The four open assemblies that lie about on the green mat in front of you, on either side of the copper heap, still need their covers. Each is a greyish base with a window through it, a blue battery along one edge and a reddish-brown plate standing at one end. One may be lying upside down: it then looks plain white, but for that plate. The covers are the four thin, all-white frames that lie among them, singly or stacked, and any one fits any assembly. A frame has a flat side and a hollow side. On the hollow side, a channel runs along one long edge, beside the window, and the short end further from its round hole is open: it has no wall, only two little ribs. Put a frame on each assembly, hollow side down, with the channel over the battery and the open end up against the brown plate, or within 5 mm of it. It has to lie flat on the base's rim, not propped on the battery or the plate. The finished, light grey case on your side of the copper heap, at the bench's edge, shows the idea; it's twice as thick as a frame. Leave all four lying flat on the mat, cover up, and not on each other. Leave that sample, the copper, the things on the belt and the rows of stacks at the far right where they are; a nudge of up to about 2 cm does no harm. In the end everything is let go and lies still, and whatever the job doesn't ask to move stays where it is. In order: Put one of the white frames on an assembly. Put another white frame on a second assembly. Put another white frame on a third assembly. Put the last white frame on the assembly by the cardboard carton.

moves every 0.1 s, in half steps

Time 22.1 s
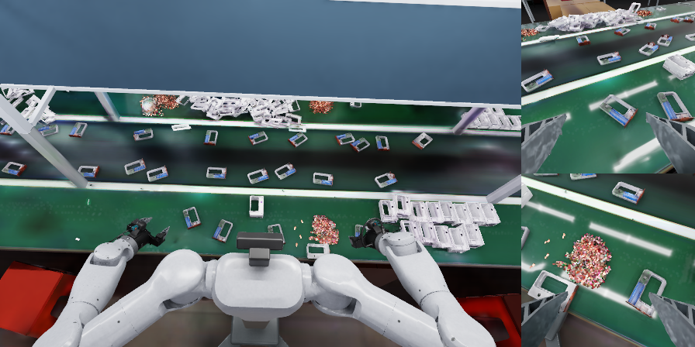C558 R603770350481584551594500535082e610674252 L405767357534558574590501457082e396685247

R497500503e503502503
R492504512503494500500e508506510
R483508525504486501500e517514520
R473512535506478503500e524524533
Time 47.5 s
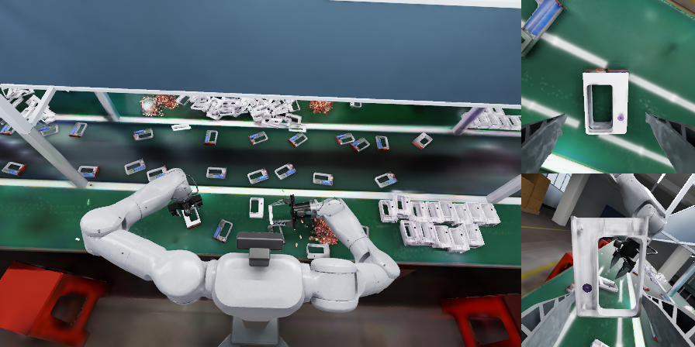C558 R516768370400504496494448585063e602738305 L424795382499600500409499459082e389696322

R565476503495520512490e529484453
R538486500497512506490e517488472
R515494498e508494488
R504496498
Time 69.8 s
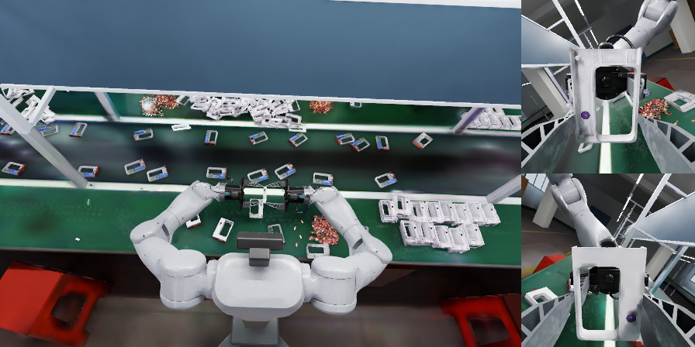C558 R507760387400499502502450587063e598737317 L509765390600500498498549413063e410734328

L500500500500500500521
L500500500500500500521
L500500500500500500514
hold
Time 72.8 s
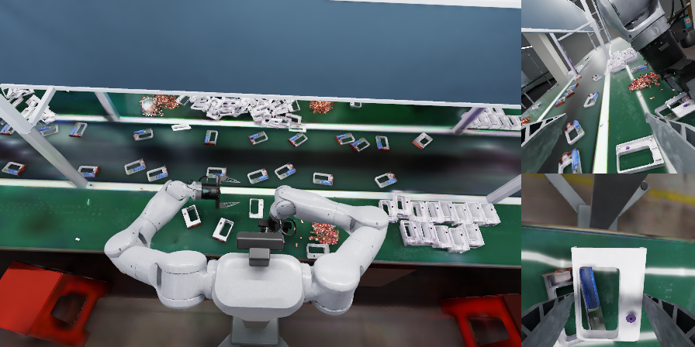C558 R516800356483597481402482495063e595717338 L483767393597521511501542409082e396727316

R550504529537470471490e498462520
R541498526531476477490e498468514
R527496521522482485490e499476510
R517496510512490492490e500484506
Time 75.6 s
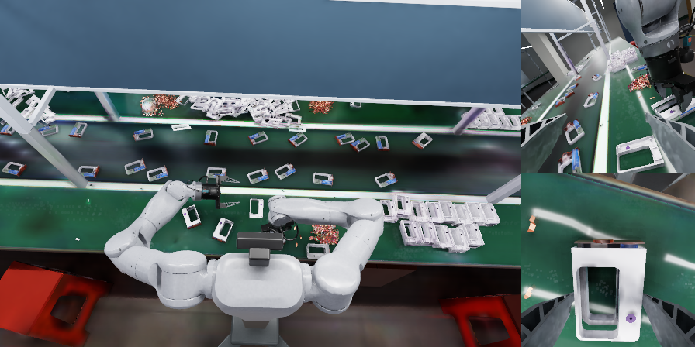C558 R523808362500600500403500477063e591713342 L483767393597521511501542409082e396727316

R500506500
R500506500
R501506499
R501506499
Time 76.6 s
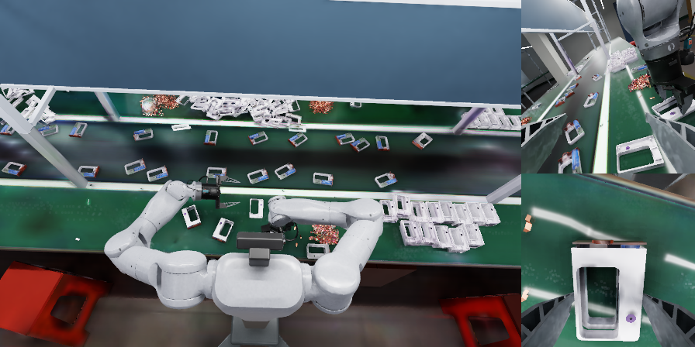C558 R523809362499600500403499477066e591714342 L483767393597521511501542409082e396727316

R501500499500498500521
R501500499499500499514
hold
hold
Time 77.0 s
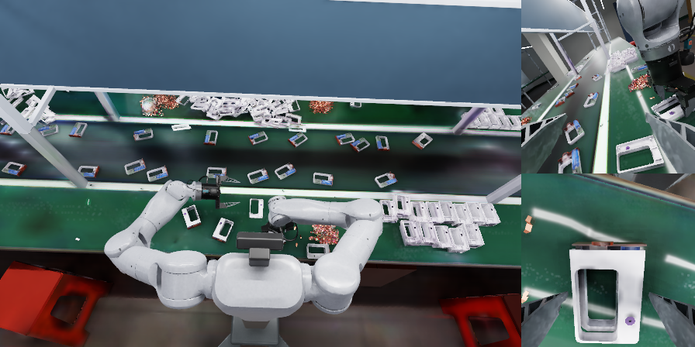C558 R523810362500600500403500477082e591713342 L483767393597521511501542409082e396727316

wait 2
R499468504e506482503
R499414501e517452505
R499398504e520442502
R500440508e513464501
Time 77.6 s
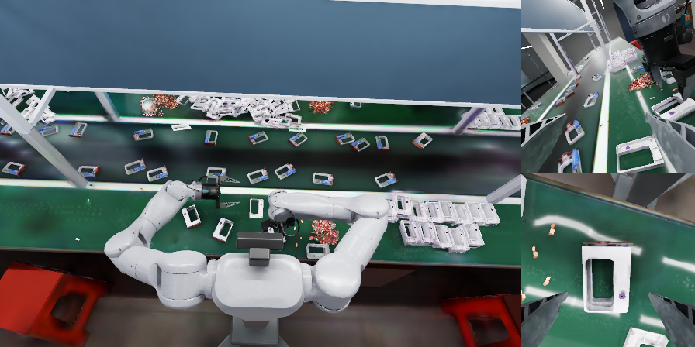C558 R523797362500600499403500476082e593707343 L483767393597521511501542409082e396727316

R503482506
hold
hold
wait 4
R504502496e503498497
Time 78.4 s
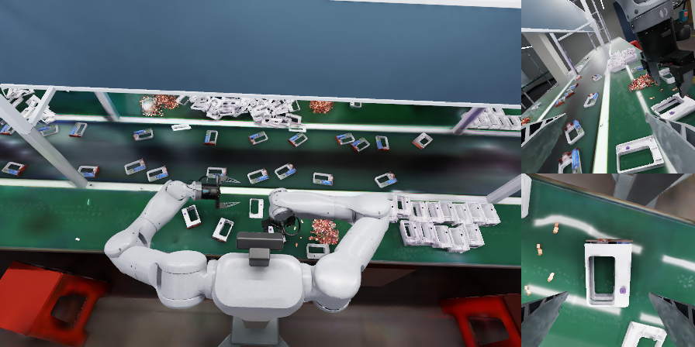C558 R523795362500600500403500477082e594706343 L483767393597521511501542409082e396727316

R512504487492504500500e510494495
R524506473480510504500e518486489
R537506466473516506500e526478483
R545504460468524509500e534472477
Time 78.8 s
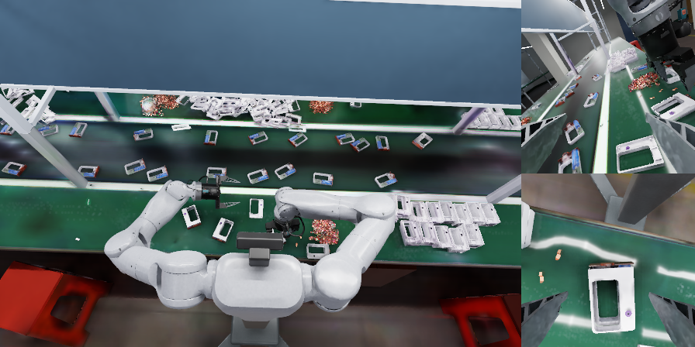C558 R527796355495598483401493485082e597703340 L483767393597521511501542409082e396727316

R543496455464530513500e538470470
R538484456463538517500e542468463
R526470462460544523500e545468457
R513458474462552530500e544468451
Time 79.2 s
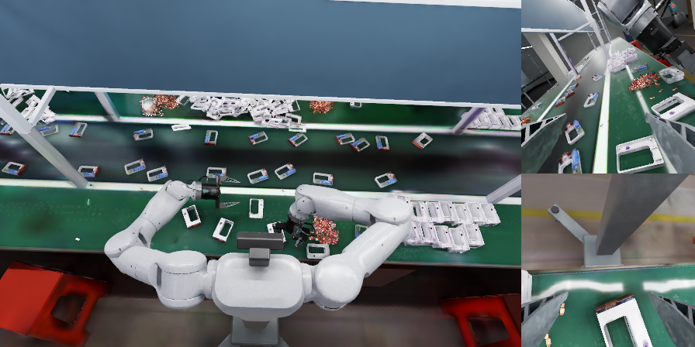C558 R531791344471587460404477517082e605697333 L483767393597521511501542409082e396727316

R503448494465558536500e543470447
R498436514468560538500e540474444
R495428538474564541500e537478442
R497424557481564542500e534482442
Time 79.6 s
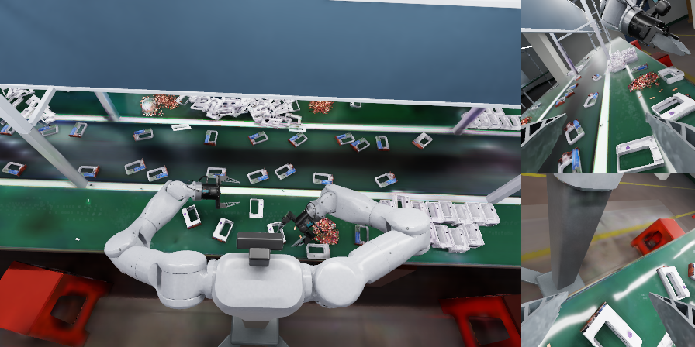C558 R528777347431562463432460561082e613692322 L483767393597521511501542409082e396727316

R508424569485562540500e530486443
R516426577489558539500e524492446
R525434577493552534500e520496454
R529444567496544529500e515498462
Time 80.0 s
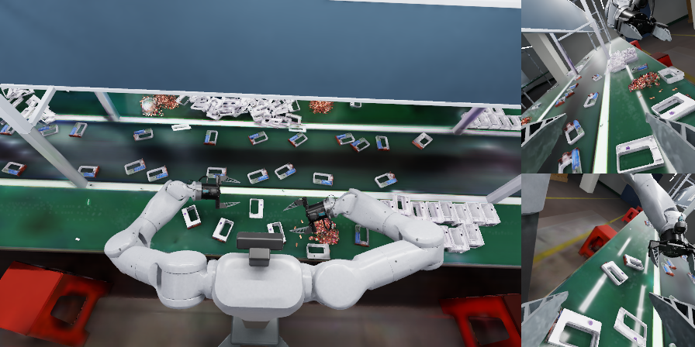C558 R531762361408537491473453584082e617690313 L483767393597521511501542409082e396727316

R527458551498534523500e510498471
R520476532499520513500e506500484
R509492514499506504500e503500494
R503498506
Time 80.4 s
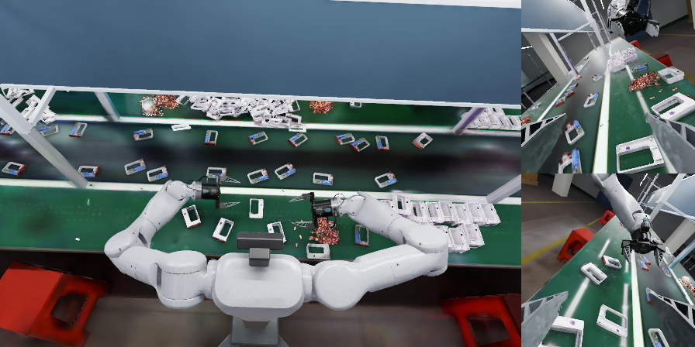C558 R533757367404530502487453587082e618690310 L483767393597521511501542409082e396727316

hold
hold
hold
L508506497500504503500e503502506
L529522486503514508500e515506519
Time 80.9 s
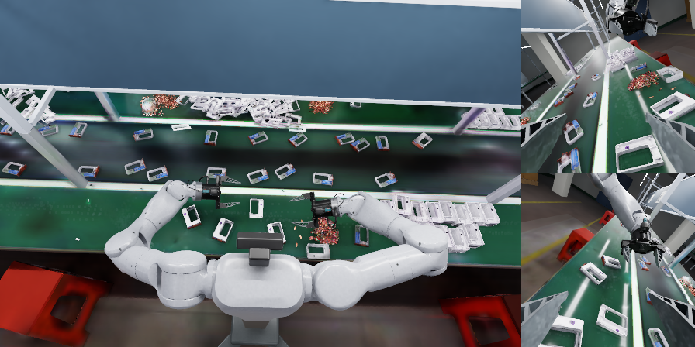C558 R534758367404530502487452587082e618690310 L484769392597523509499542409082e398727318

L560544473506526517500e530512538
L583560459511540526500e544514556
L594572450516550536500e559512572
L591576453522558544500e572502584
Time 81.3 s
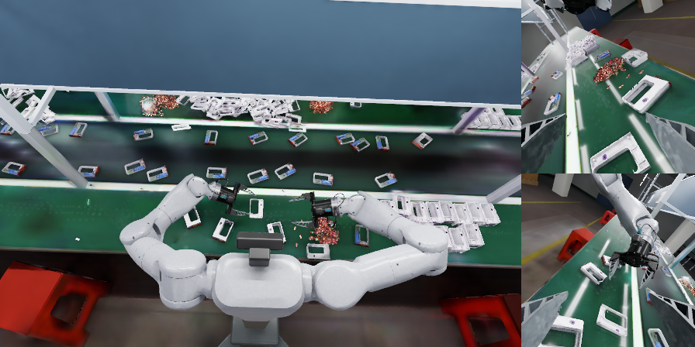C558 R534758367404530502487452587082e618690310 L499783383588545484462546419082e407729329

L579580461529564551500e582490591
L556576480537566558500e591476593
L529566507543566563500e595462589
L506548538548562566500e596450579
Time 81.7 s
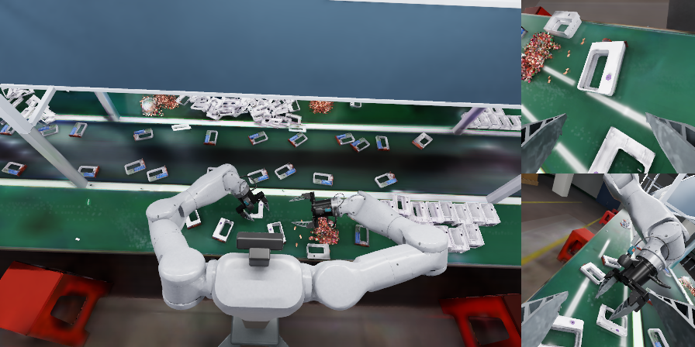C558 R534758367404530502487452587082e618690310 L506799381548582469415534460082e424724346

L490526564551556563500e591444566
L480504582552548558500e582442553
L479484583546538550500e570446539
L484476572536528538500e554456527
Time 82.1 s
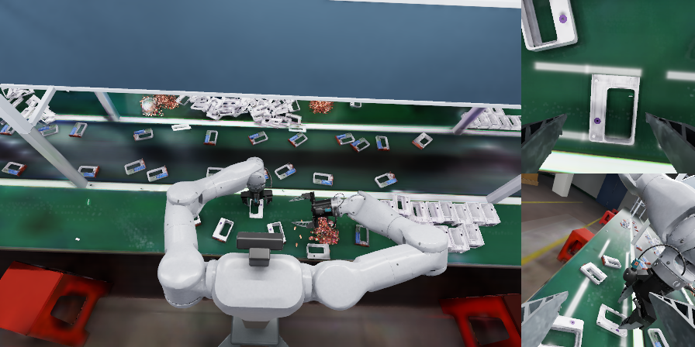C558 R534758367404530502487452587082e618690310 L501800396505600493400505497082e438715356

L491480549522516523500e535472515
L495490520509506511500e516488506
L497496506
hold
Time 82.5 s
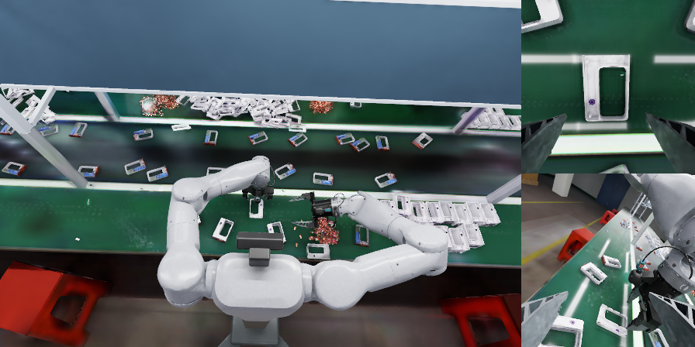C558 R534758367404530502487452587082e618690310 L501799401497600499400497502082e442712357

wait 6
L501528501500500497500e504516496
L499580501501498496500e511544488
L497598492e513552482
L498560485e508532488
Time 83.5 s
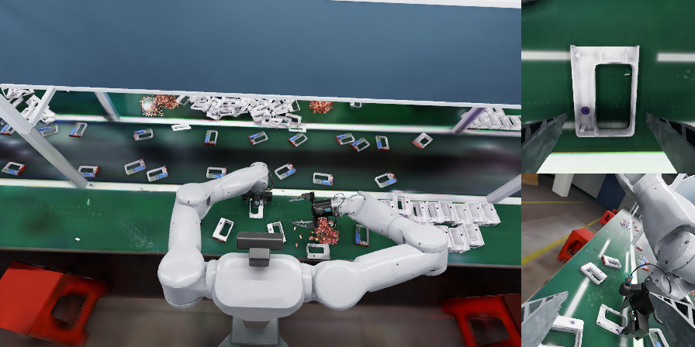C558 R534758367404530502487452587082e618690310 L500811401498600501400498501082e444718356

L502516491
hold
hold
hold
L501502499500500497470
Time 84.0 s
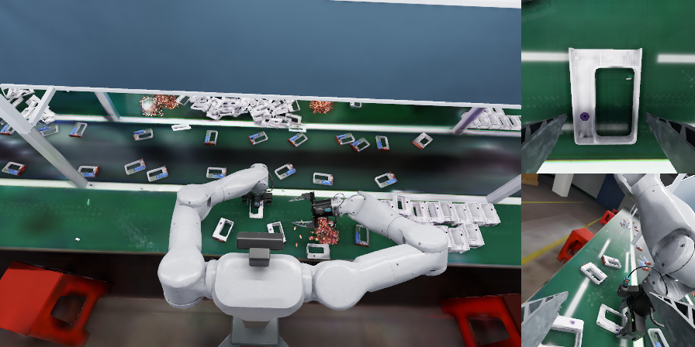C558 R534758367404530502487452587082e618690310 L500812401499600500400499501076e445719355

L501502499500500497470
L499502499499500499482
L499502499500500500490
L500502500500500500490
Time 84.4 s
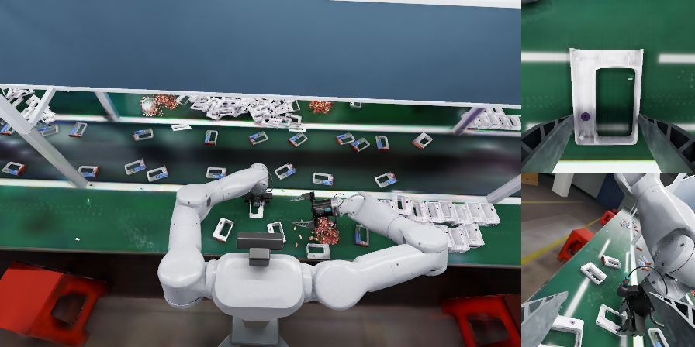C558 R534758367404530502487452587082e618690310 L500812401500600500400500501063e444718355

L500502500500500500490
L500470503e490486505
L500414503e474458511
L502394507e469448513
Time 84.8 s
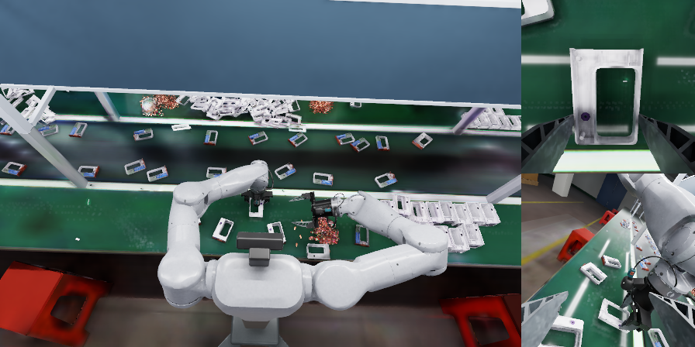C558 R534758367404530502487452587082e618690310 L500803400499600499400499501063e442715356

L501436511e482468508
L499480504
L499496501
L500496503
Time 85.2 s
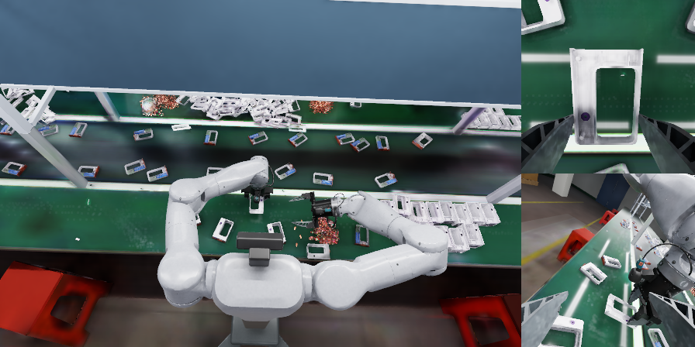C558 R534758367404530502487452587082e618690310 L500798400500600500400500501063e440712357

L499496504
L500496503
L499498501
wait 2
L508506485493498493490e496508496
L531518445476494478490e485530487
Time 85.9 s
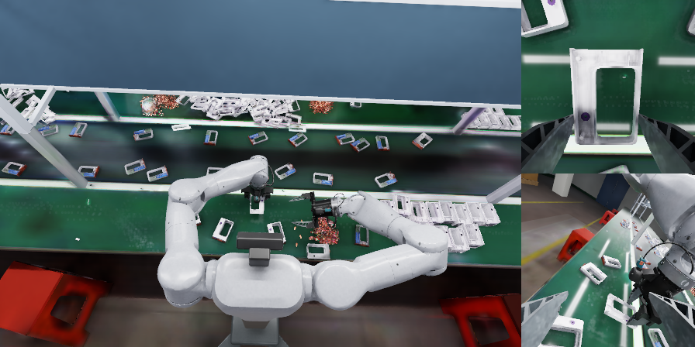C558 R534758367404530502487452587082e618690310 L502798398503600496400503500063e439714356

L562528399457490455490e472560472
L579518372442484439490e461580457
L576494377439476431490e453586444
L566470401441472428490e452584434
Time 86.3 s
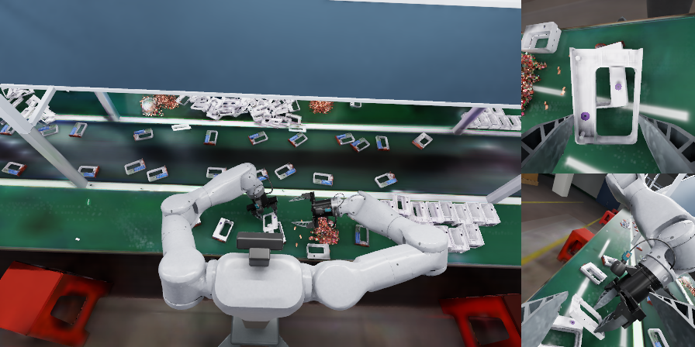C558 R534758367404530502487452587082e618690310 L516799377541585466409537483063e433726349

L542456433450470436490e456572433
L522458464462472449490e465554441
L508472483479482467490e477532460
L501490493491492486490e489514482
